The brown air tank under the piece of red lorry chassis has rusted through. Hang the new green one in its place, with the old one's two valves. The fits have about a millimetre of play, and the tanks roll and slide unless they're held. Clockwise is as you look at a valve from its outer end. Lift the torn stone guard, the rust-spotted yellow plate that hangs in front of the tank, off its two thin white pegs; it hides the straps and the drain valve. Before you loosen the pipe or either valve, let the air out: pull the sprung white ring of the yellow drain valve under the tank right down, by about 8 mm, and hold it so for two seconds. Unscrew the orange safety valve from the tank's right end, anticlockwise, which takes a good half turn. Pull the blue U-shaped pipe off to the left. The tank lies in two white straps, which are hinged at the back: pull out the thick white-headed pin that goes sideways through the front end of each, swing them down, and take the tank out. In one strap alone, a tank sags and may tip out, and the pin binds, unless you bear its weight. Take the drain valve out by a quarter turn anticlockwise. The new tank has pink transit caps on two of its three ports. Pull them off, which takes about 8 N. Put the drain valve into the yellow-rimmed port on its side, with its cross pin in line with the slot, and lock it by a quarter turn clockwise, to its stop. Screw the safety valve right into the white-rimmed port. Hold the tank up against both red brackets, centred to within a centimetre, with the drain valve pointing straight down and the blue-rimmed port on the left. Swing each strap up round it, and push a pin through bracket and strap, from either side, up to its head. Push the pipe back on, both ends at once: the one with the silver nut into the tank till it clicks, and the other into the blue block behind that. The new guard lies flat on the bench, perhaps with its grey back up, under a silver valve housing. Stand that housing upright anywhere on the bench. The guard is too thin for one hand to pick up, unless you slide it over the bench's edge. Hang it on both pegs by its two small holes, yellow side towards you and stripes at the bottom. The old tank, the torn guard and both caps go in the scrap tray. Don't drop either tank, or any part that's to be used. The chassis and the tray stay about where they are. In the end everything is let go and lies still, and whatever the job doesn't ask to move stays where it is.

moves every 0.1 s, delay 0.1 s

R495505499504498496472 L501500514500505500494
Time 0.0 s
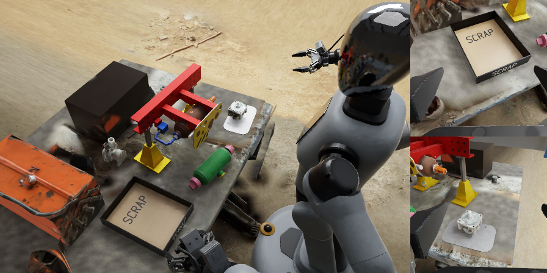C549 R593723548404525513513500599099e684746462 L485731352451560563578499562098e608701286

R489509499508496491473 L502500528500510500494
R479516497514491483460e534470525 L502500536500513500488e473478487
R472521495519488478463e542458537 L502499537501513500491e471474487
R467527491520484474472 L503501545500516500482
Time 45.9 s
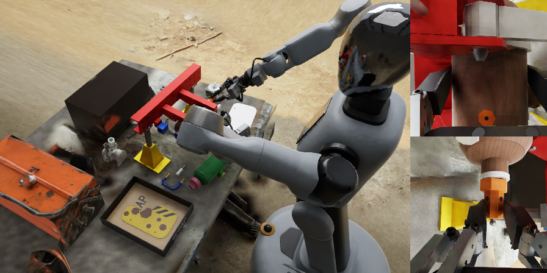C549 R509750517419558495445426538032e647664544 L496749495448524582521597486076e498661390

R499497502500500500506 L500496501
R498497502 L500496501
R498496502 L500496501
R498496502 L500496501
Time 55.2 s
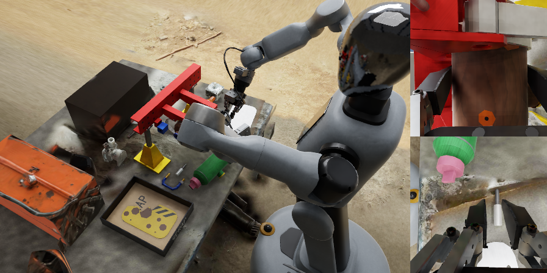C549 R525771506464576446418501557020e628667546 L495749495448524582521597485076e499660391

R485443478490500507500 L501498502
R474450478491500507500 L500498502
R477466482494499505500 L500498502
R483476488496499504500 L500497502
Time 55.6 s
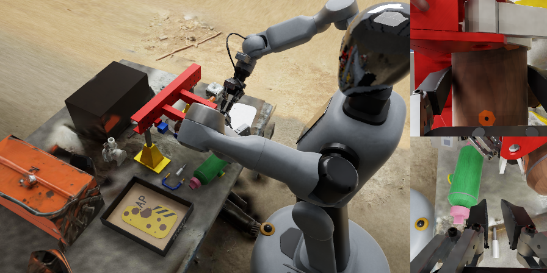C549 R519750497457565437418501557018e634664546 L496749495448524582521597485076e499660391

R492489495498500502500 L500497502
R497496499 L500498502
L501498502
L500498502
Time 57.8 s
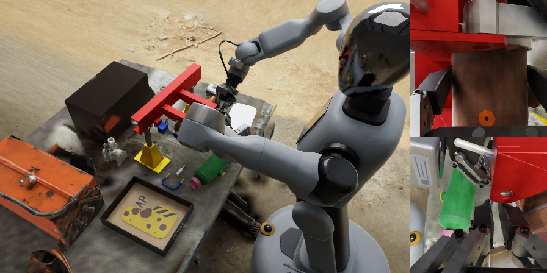C549 R511752489455562436418499557008e626665545 L496749495448524582521597486076e499660391

hold
hold
hold
R498505500503499505496
R496510502506499509496
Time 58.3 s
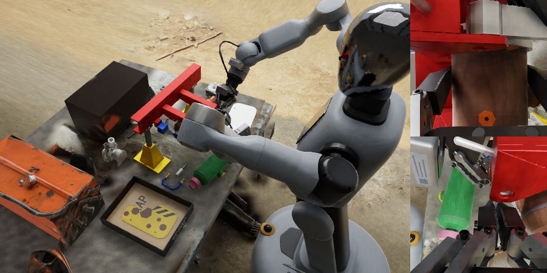C549 R511753490454562436418497557005e626666545 L496749495448523582521597486076e499660391

R493514504509500513496
R491517505511500517496
R490517505511500518496
R490515506511501517496
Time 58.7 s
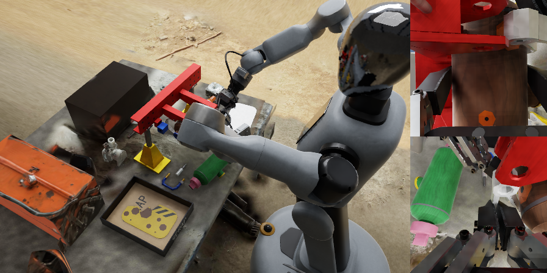C549 R508759492442559445420472554005e628668546 L496749495448523582521597486076e499659391

R489514507511501517496
R488514507511500517496
R486513508511500517496
R486512509511500517495
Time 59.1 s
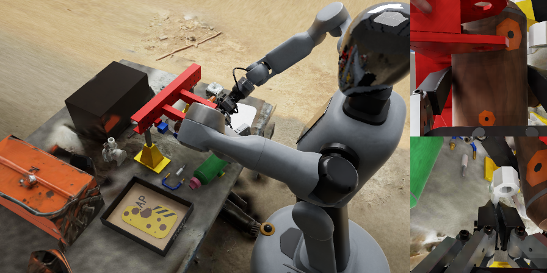C549 R502765495426550456433441546005e628674546 L496749495448523582521597486076e499659391

R485510510511500517495
R484509510511500518495
R483508511512500518495
R482507512512500517495
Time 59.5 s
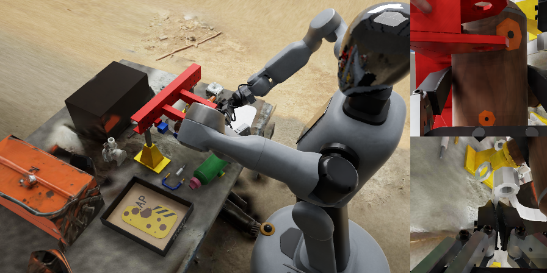C549 R496769499416538462449422535006e624679546 L496749495448523582521597486076e499659391

R482505512512500517495e474510496
R481503513511500517495e469510494
R484502511510500514495
R487501509508500512495
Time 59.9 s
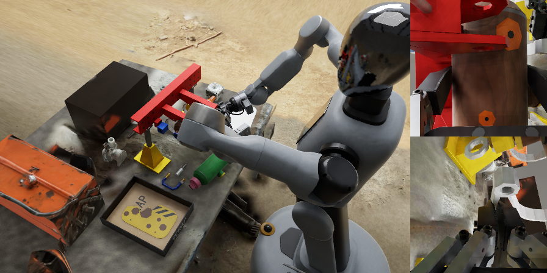C549 R489770504408522467470407522006e616684544 L496749495448523582521597486076e499659391

R492501505505500507514
R497500502502500502513e490498498
R499500500500500500511e492495499
hold
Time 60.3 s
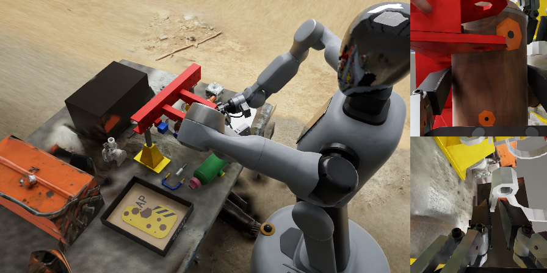C549 R487770505407516468477404517015e612686543 L496749495448523582521597486076e499659391

hold
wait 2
R509498504
R519496507
R524496509 L502506499499501498490
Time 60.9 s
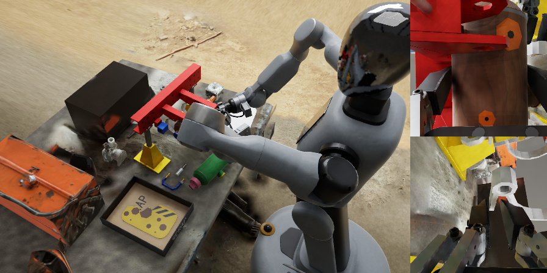C549 R489769506407516468478404517017e612685543 L496749495448523582521597486076e499660391

R524497507e509486503 L504513498498501497490
R522497509e507486502 L507519494498501496490
R522500512 L509524491497501496490
R532499523 L514524487497501497490
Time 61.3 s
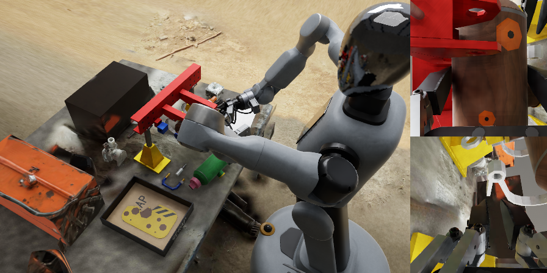C549 R498768510407516468478404517017e619680545 L497751495450524583523596486076e498661392

R542497531 L517520486498500498490
R551496533496501498500 L521519484498501498490
R555494529492502497500 L523518482498501498490
R554492506477503491518 L524514482498505498490
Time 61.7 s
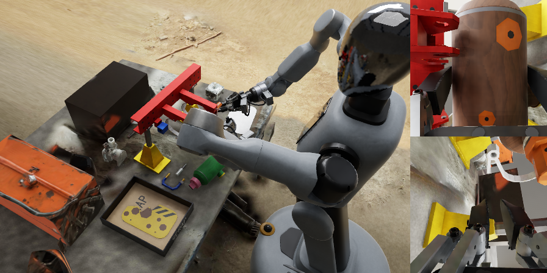C549 R518766522407516467476406522017e635676546 L504755491451524584523596486076e498665391

R551490484463504485518 L525512482497509498490e496500488
R547487469457503484516 L522509481500508501490e495508487
R546487467457504484507 L521507480503505504490
R546488466458504482500 L523505481505507506490
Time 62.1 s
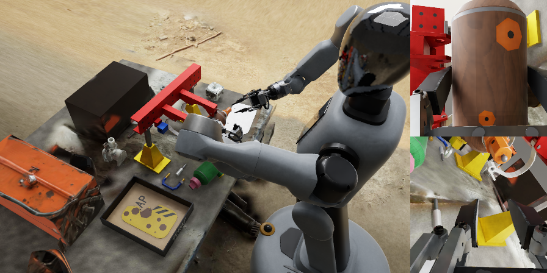C549 R535763516409518464461435565035e654673543 L511755486459521589519597486076e496667388

R545485466458504483500 L524503482505509507490
R544481465456504483500e564507467 L524500480504512506490e494513480
R546483464455504482500 L527497479503514504490e493504472
R542484465457504481500 L523493472500511501490
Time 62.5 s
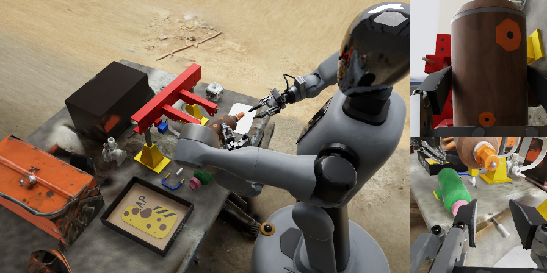C549 R554759504411519458457496590037e678676533 L521752480472508596506600493076e495672385

R537485465458504480500 L524490468498508499490
R513484461459504479500 L516493458497505494490e497484459
R494483456459504478500e506500494 L507500450495503489490e497485444
R483481450460503479500e495502505 L491513444492501484490
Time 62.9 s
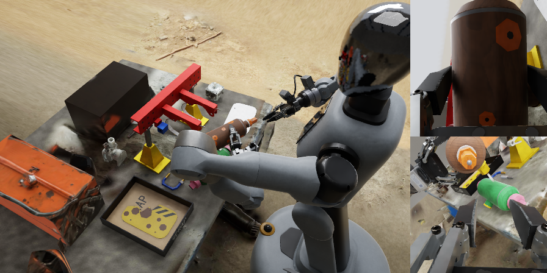C549 R564754490413519454473560575037e692676523 L528747467484508598508599494076e494666373

R480482450461503478500 L488517446493502482490
R481484451463502478500 L488517457494501486490e507483456
R483484453464502480500 L491515468494501490490e507490460
R489488464474501485500 L496509483496500494490
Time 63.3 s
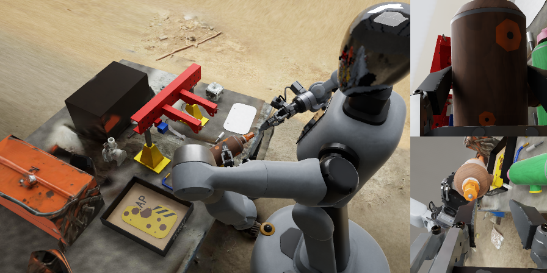C549 R555748473416519449503595531037e687676527 L524750449489517598527595487076e496658355

R493492474483500490500 L499506493498499498490
R496495487491500496500 L503506497
R500499493497499499500 L503506497
L503505498
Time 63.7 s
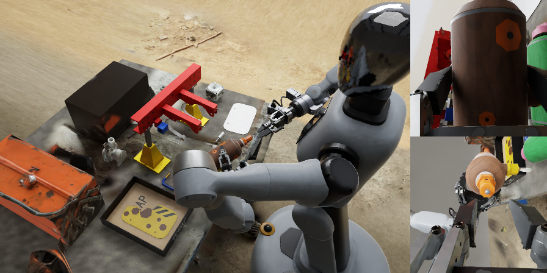C549 R553745464418518445515598509037e681676531 L522751446489518598529595486076e497656351

L503505498
L504505498
L504505497
L503505497
L503505497
L504506497
L504506497
L503505497
L503505497
L503505497
L503506497
L503506497
L503505497
L504505497498500498490
L504505497498500498490
L504506497498500498490
L504507497498500498490
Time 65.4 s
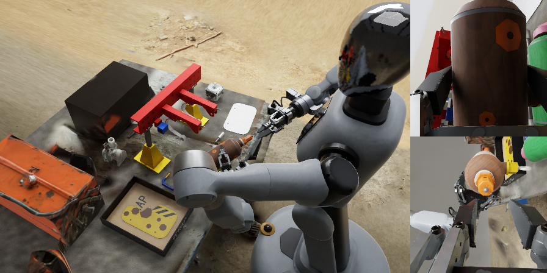C549 R553745464418518445515598509037e681676532 L522750446489518598529595486076e497656351

L504507497498500498490
L504507497498500498490
L504506497498500498490
L504506497498500498490
L504505498
L503505498
L503504498
L503504498
L503504498
R493500496 L503504498
R486500493501500501500 L503504498
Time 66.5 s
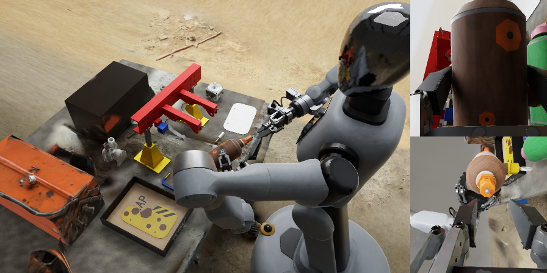C549 R552745464418518445515598509037e679676532 L522751446490518598529595486076e497656351

R480500488 L503504498
R478500487501500501500 L502503498
R480500487 L501502499
R483500488501500501500
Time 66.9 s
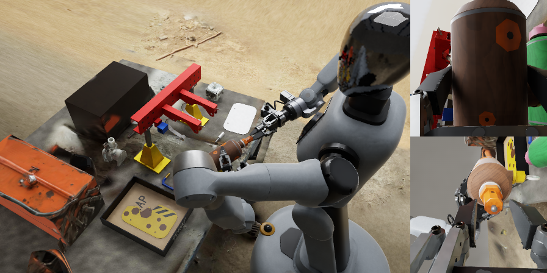C549 R544746460417518446514598511037e666675539 L523752446490519598530594485076e497656351

R490499493501500502463
R497499496500500501463
R500500500500500500473
R499498499500500500481
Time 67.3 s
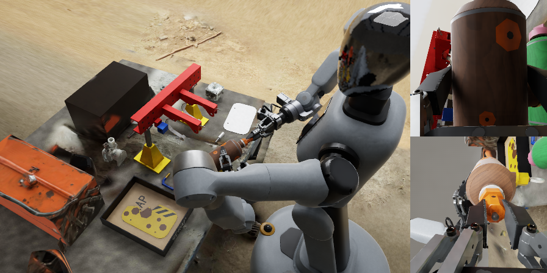C549 R541746458417517447513598511020e658676542 L523752446490519598530594485076e497656351

R499498499500500500481
R499497499500500501481
R499497500508498506490
R499497500515497511490
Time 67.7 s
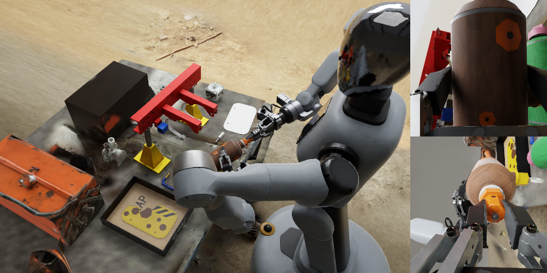C549 R541746458417518447512598514020e658676542 L523752446490519598530594485076e497657351

R499497500525495517490
R500497500532493521490
R499497500534493522490
R499497500534494523490
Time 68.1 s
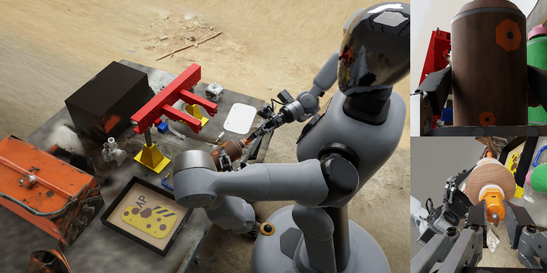C549 R541746458417517447485585550020e657675543 L523752446490519598530594485076e497657351

R499497500535494523490
R499498501535493522490
R499498501534493522490
R499498501534494523490
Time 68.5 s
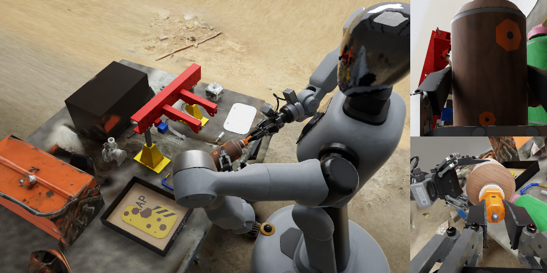C549 R542746458417517447456539581020e657675543 L523752446490519598530594484076e497657351

R499498501534494523490
R499498501534494522490e508504497
R499498502534494522490e509503497
R499498502534494523490
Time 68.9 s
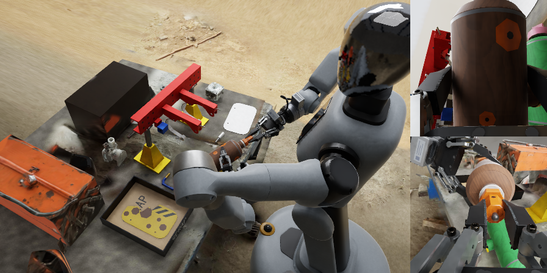C549 R542746458417517447444479580020e658675542 L523752446490520598530594484076e497657351

R499498502535494523490
R499498502535494522490
R498498503534494522490
R498497503534494523490
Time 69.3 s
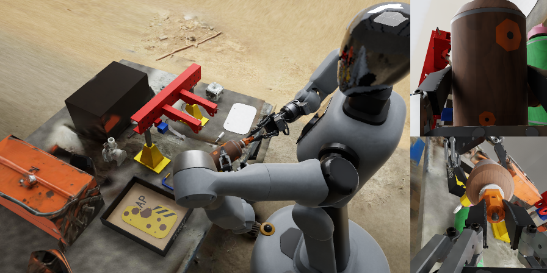C549 R542746457417517446453427549020e660676542 L523752446490520598530594484076e497657351

R498497503535494523490
R498497503535494523490
R498497503535494523490
R498497503534494523490
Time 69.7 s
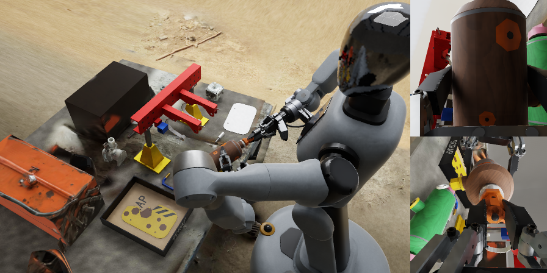C549 R543746457418517446480402500020e661675541 L523752446490519598530594485076e497657351

R497496503534494523490
R497496503534494524490
R498496503535494524490
R498496503535494523490
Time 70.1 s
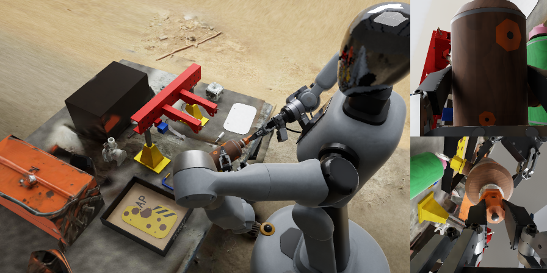C549 R543746458418516446515414451020e661675541 L523752446490519598530594485076e497657351

R497496502534494523490
R497495502534494523490
R498495502533494523490
R498495502531494522490
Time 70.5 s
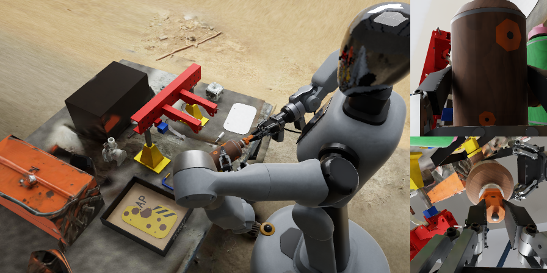C549 R543746458418517446544460420020e662675541 L523752446490519598530594485076e497657351

R505494506519497514490
R512492510508499506490
R515492512502500503490
R514494511
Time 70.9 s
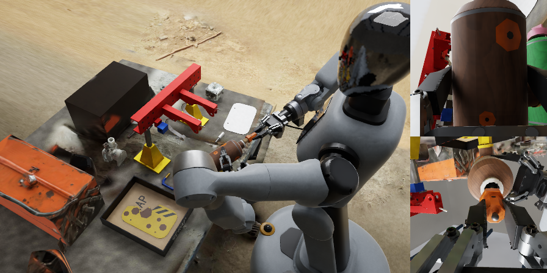C549 R547745460417516446553488416020e669675538 L523752446490520598531594484076e497657351

R508497507
R501498503
hold
hold
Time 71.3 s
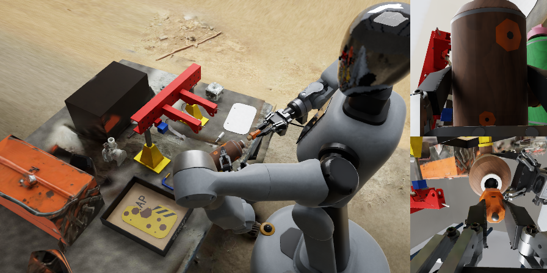C549 R550744463417516446553488416020e678676533 L523752446490520598530594484076e497657351

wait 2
R507498506500500499490
R514498511500501498490
R505507520498505486490
R494516523496506476490
R486514523496507473490 Le501502491
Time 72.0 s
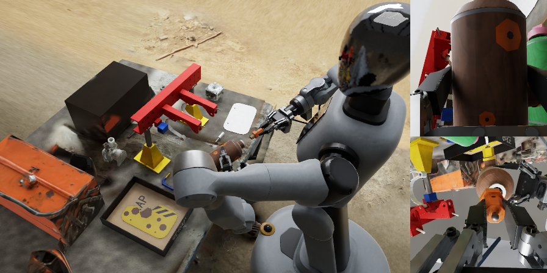C549 R553748468419528449547478414020e687677527 L523752446490519598530594484076e497657350

R485517524496509471490 Le502502490
R485518523497510470490
R485519524498512471490
R484519525499514472490
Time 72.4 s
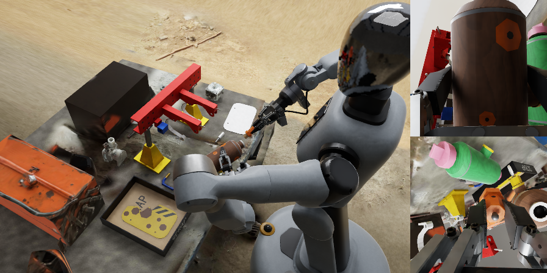C549 R548757478431558457518457412020e679676532 L523752446489520598530594484076e497657348

R485521525500515472490
R485521526502516473490
R484522528503517473490
R484522528504519474490
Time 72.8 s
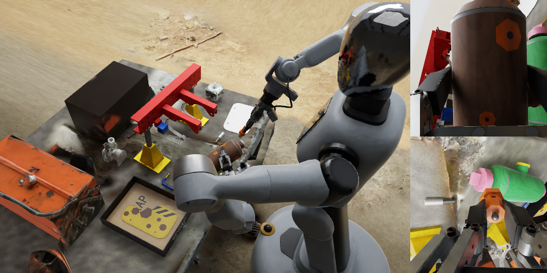C549 R543766487453583471478457413020e655670542 L523752446490519598530594484076e497657348

R483522530506520475490
R483522529508521476490
R482522530510523477490 Le501501494
R485521525509520481490 Le501501494
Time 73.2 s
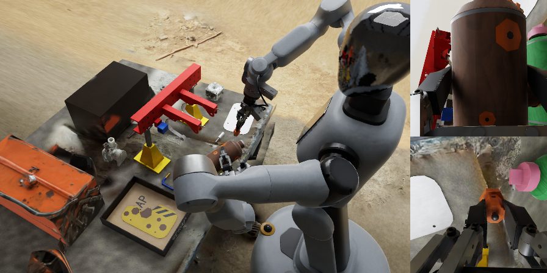C549 R538776498481598489441479422020e624662544 L523752446490520598530594484076e497657348

R487520522508517484490
R492520515505510491490
R494521509502505496490
R500522504500503498490
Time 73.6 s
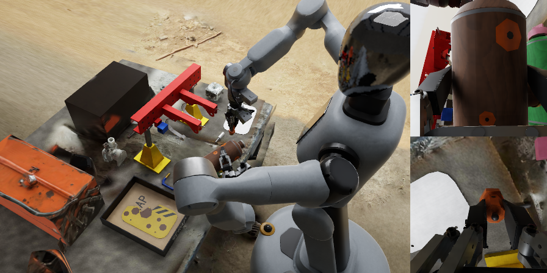C549 R534783504498600500425498434020e603661540 L523752446490519598530594484076e497657347

R501522502
R501517501
R501513501
R500507501501500500515
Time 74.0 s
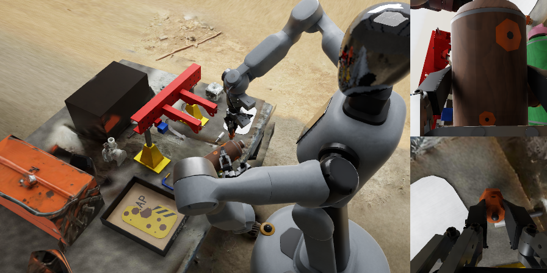C549 R534790505499600499424499435020e601664540 L523752446490519598530594484076e497657347

R501503501501500500515
R501501500500500500513
R501501500500500500505
hold
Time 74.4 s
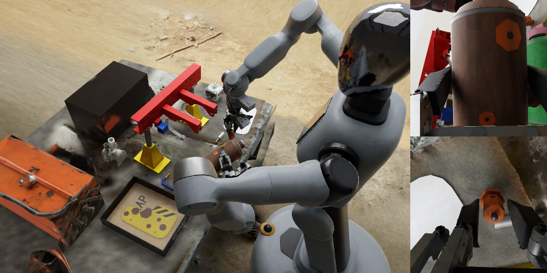C549 R534791505499600500424500435033e600665539 L523752446490519598530594484076e497657347

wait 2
R501491500
R500481500
R500470498498504502500
R501465495496507504500
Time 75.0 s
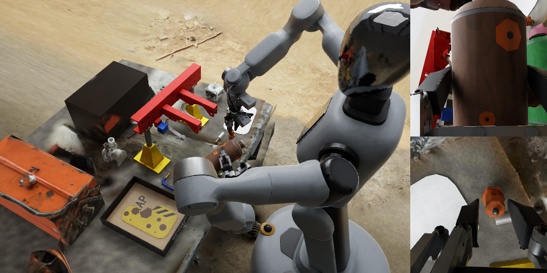C549 R534787505499600500423499436033e603663540 L523752446490519598530594484076e497657347

R504470490493516510507
R506476484489524514507
R513481479486527515507
R512480478486528515500
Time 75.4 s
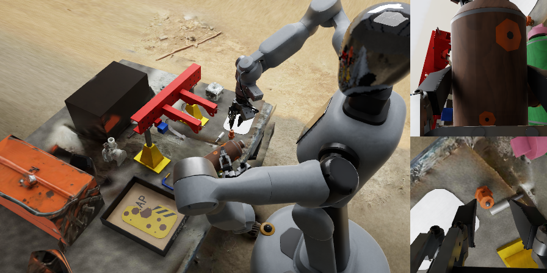C549 R536776501483598491411481460039e621661544 L523752446490519598530594484076e497657347

R513479477483527514500
R512478476481526514500e571524496
R512480478479526513500 L500498502500498492490
R513480477477524512500 L500496505501497484490
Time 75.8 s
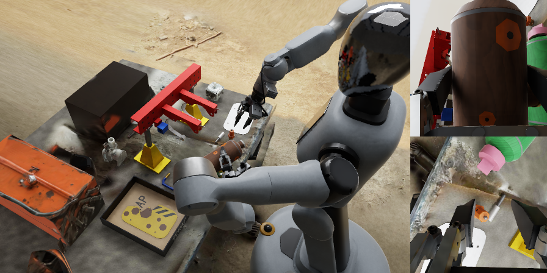C549 R540766492454586478411455511041e652670543 L523752446490520597535592484076e498657346

R513480479476523511500 L500490511503494471490
R513481480475523510500 L498487515504492461490
R513482479472521509500 L500484518505491456490e506499479
R514482479471519508500 L500484518504490455490e506500479
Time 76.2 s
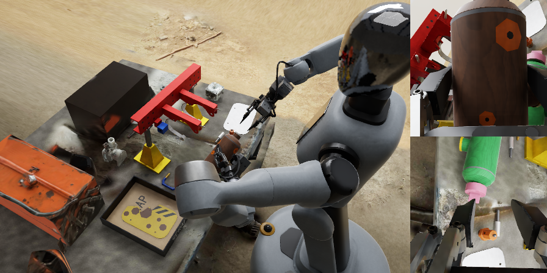C549 R543758486435569469427453550041e673675536 L522749450489522597572569493076e499656343

R513482481470518507500 L500482518505490454490
R513482480469516507500 L502481519506491455490
R514483481468514507500 L502483519505492457490e505505483
R514484482466512506500 L503483518505492459490e507514470
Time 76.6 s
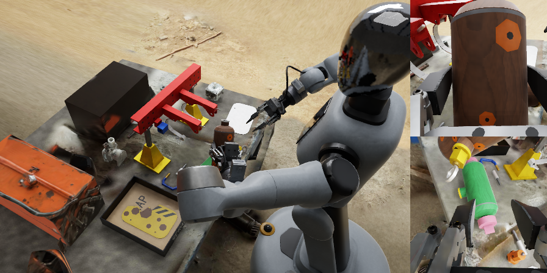C549 R547749477419545461447476581041e687676527 L521744457489524596599508509076e500655339

R513486484468510505500 L501484513505493470490
R512488486470509504500 L503488510504497480490
R510492489477506503500 L503493505502499490490e506517478
R507497492484504501500 L501495502e507521475
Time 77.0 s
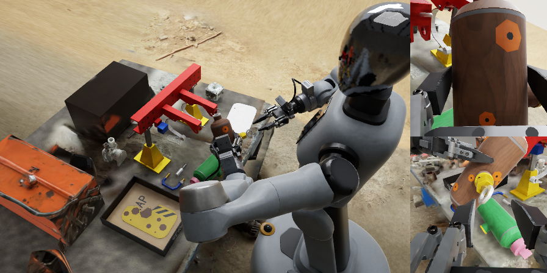C549 R551741471411519458460511591041e689675525 L521740462490524597594470517076e502660332

R503500496493502500500e500504500 L500497500
R502502498e503504497 L502497501
L502497501
L501497501
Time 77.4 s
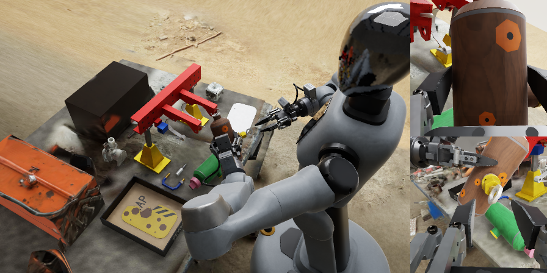C549 R553741469410515459462519590041e689676526 L521740462490524597593469518076e504664326

L501497501
L501497501
L501498500
L501498500
L501498500
L501498500
L501498500
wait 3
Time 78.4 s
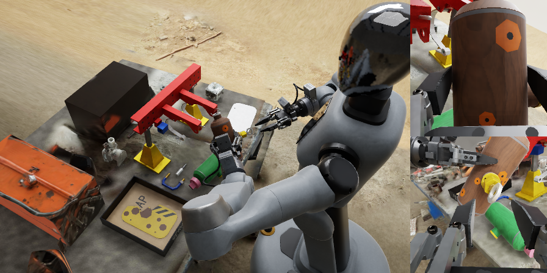C549 R553741469410515459462519590041e688676526 L521739462490523597593468517076e504664326

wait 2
R494501498
R488501495
R483501492499500500500
R481502490
R480503489
